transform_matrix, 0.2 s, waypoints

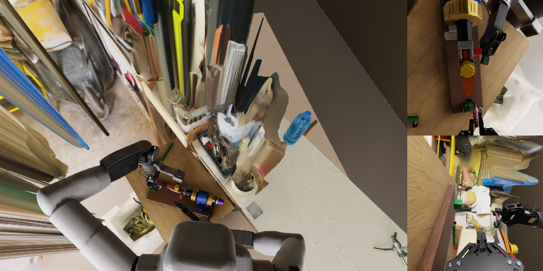R 280 148 37, 56 83 6, -10 0 99, 0. L 349 248 103, -19 2 -98, -95 25 19, 9. Camera 37 12 1202, 47 2 -88, 5 -100 1
right matrix: -0.823 -0.102 0.559 0.280 0.562 -0.002 0.827 0.148 -0.083 0.995 0.059 0.037; gripper: 0.000
left matrix: -0.253 -0.949 -0.187 0.349 -0.967 0.253 0.024 0.248 0.024 0.186 -0.982 0.103; gripper: 0.009

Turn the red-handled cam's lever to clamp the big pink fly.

right matrix: -0.803 -0.145 0.578 0.281 0.582 0.018 0.813 0.134 -0.128 0.989 0.070 0.039
left matrix: -0.253 -0.949 -0.188 0.348 -0.967 0.253 0.024 0.248 0.025 0.187 -0.982 0.103; gripper: 0.000
